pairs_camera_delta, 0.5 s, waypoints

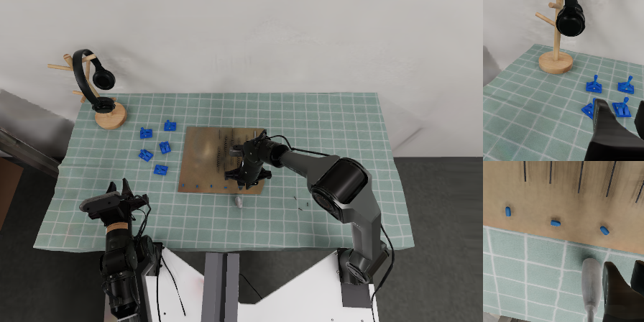R 8 80 886, -18 53 83, 98 -1 22, 15. L -333 66 734, -28 -72 63, 96 -26 13, 26. Camera 910, 0 -38 -92

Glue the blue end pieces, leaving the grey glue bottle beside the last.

R: position x=+15 y=+3 z=-21 rotation rx=-20.1 ry=+2.1 rz=+32.0 grip=+41 | L: grip=-1
